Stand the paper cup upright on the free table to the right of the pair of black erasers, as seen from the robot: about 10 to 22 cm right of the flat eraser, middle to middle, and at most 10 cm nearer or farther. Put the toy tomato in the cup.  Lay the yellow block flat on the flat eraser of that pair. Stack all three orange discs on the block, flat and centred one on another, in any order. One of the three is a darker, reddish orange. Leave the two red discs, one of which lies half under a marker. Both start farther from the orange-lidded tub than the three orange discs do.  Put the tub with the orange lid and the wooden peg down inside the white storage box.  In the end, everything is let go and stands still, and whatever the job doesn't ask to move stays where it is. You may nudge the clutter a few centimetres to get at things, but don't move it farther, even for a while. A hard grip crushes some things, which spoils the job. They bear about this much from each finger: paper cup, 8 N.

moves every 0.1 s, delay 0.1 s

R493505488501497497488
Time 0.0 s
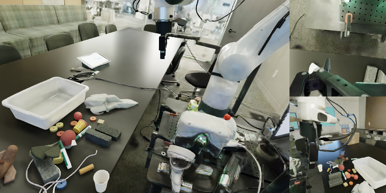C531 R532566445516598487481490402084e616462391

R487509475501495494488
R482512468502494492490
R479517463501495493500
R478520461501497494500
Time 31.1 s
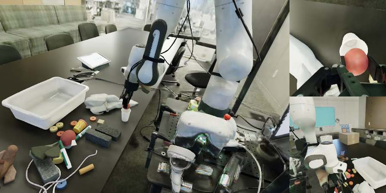C531 R494638438487599503480501402038e544475417

R499491498
R498491497
R497491497
R497491497
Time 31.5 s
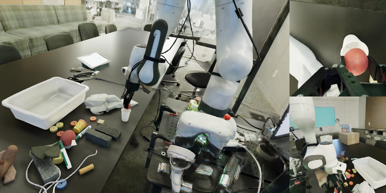C531 R495638438487599503480500402038e544475417

R498492498
R500495499
R501497499
hold
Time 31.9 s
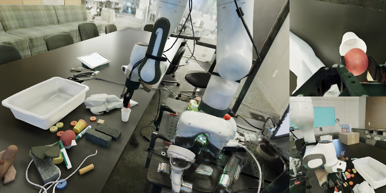C531 R494635438485599503483500402038e546474418

hold
R500502499
hold
hold
hold
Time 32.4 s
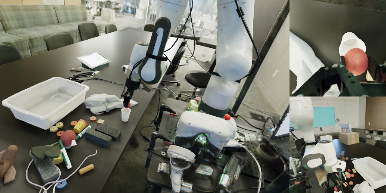C531 R494635438486599502483500401038e547474418

hold
hold
hold
R498501500
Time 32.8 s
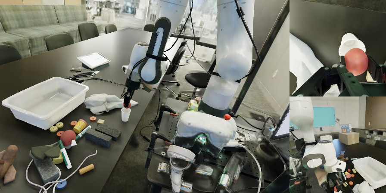C531 R494635437486599502482500402038e547474418

R498506501
R498511501
R498514501
R498516501
R497517502
R496517503
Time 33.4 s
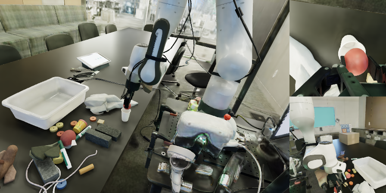C531 R495637437487599502482499402038e545475418

R495516503
R495515504
R496512504
R496509504
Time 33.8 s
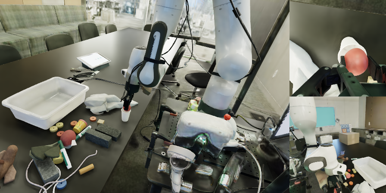C531 R495641437488599501482499402038e543477420

R496507504
R496505504
R496505504
R498505503
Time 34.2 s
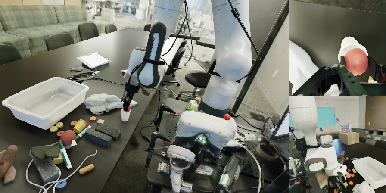C531 R494641437487599501482499402038e542478420

R499504501
R499502500
hold
hold
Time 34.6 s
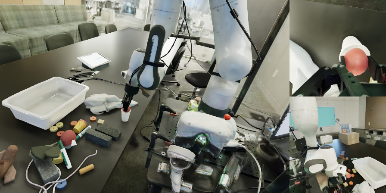C531 R494643438486599502482500402038e540479420

hold
hold
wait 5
R501499500500501499518
R501499500500501499518
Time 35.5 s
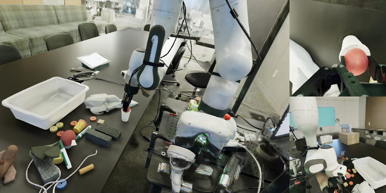C531 R494643438486599502482500402038e540480420

R501499500500501500518
R501499500500501500511
hold
hold
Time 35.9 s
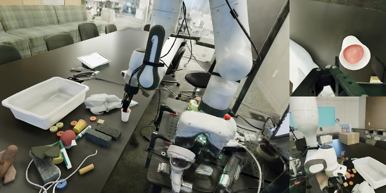C531 R494643438486599503482500402056e540480420

hold
hold
hold
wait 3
R489492493499500496500
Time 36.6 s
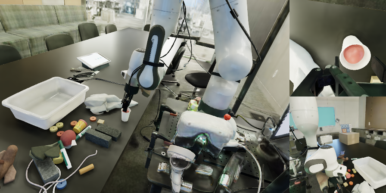C531 R494643438486599503481500402056e540479420

R478486487498500493500
R475485487498500492500
R466490486499500493500
R462499487499500494500
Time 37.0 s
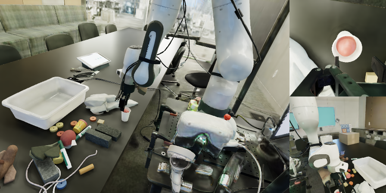C531 R489640434491600501481500402056e541477416

R458508488499500494500
R465512492499501495500
R463518493499501495500
R462523493499501494500
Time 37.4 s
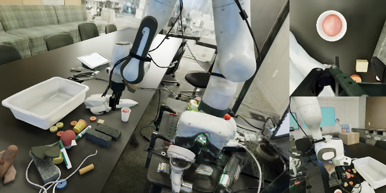C531 R478637429495600501482500402056e538478411

R459526493499501494500
R463525494499501494500
R468528496499500494500
R475529498499500493500
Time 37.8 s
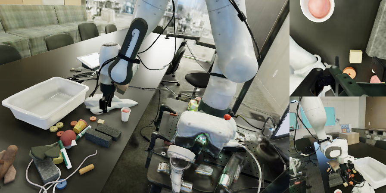C531 R468640425499600500481499402056e533483410

R479529500499501493500
R482528501500501494500
R485526501500501495500
R488523501500501495500
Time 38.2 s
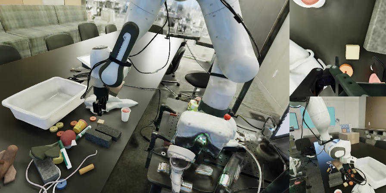C531 R462645424503600499481499402056e528488409

R490521502500501496500
R490519503500501496500
R491519503499501496500
R492519502499500496500
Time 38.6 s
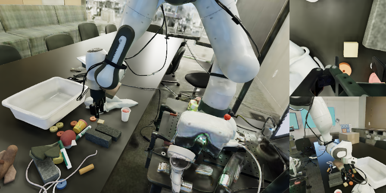C531 R460648423505600499481500402056e525491409

R494517503499500496500
R496515502500500497500
R497513502
R498512503
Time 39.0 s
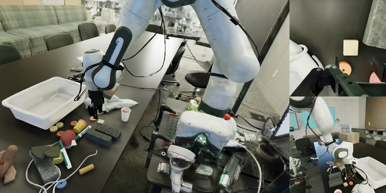C531 R458649423507600498481500402056e524494409

R499512503
R500511504
R500510504
R499508503
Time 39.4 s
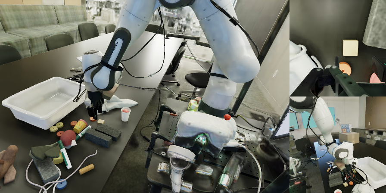C531 R458651423508600498481500402056e523495409

R499504502
hold
hold
R501498500
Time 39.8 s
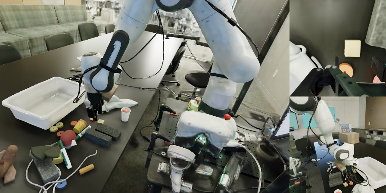C531 R458653423509600499481500402056e522497409

R501498500
R502498500
R502498500
R502498500
R502498500
R502498500
R502498500
R502505500
R503511500
R503516500
R503519500500499500500
R501519500
R498518501
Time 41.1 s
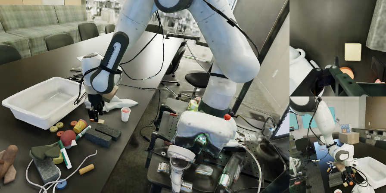C531 R459655423510599498481500402056e521498409

R495517502
R494517502500498503500
R495517502500498503500
R494515502500498503500
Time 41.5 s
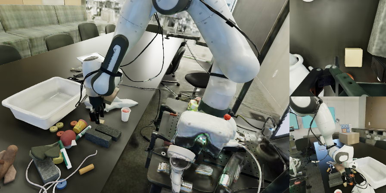C531 R461658423512599498481500402056e520499409

R493512502500498503500
R492509502500498503500
R491508502500498503500
R491507502500498503500
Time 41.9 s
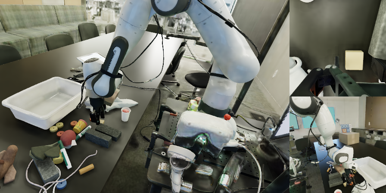C531 R461659422511599498481500402056e519500409

R493507502500498503500
R496506502
R498504501
hold
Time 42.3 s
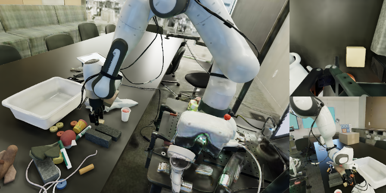C531 R460661423509600499482500402056e519502410

hold
R499498498
R500498499
R501498499
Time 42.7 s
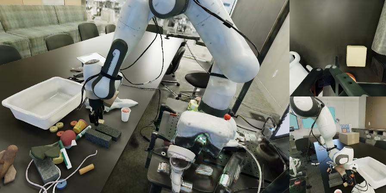C531 R459662423508600498482500402056e519503410

R501498500
R502498500
R501498500
R502498500
R501498500
R501498499500500499460
R501498499500500499460
R501498499500500499460
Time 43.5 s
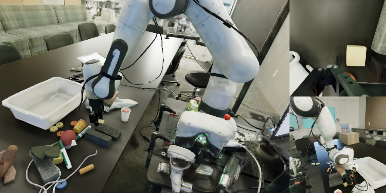C531 R459662423508600498482500402048e519503410

R502498500500500499460
R502498500500500499467
R502499500500500499470
R502499500500500499470
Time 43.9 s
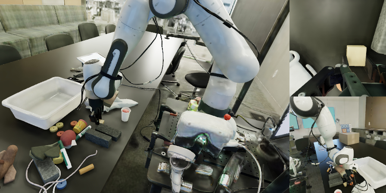C531 R459661423508600498482500402030e519502410

R502499500500500499470
hold
hold
hold
